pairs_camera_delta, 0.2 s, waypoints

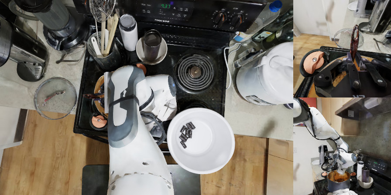R -206 -2 709, -83 10 55, -5 -99 12, 15. Camera 861, 1 -11 -99

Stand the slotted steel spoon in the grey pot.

position x=-5 y=-3 z=+7 rotation rx=+0.7 ry=-0.9 rz=+0.9 grip=-15
